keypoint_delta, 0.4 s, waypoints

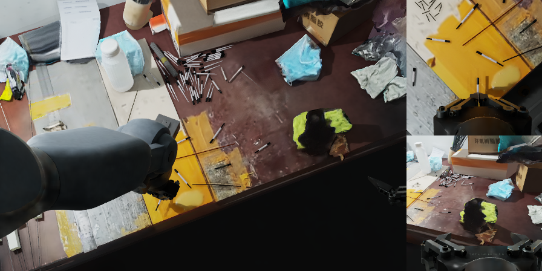R 371 804 293, -50 59 64, 80 2 60, 103. L -94 912 251, 0 100 0, 93 0 -37, 3. Camera 944, 0 92 40, 100 0 0

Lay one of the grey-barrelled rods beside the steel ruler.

L459493494488500492514500508
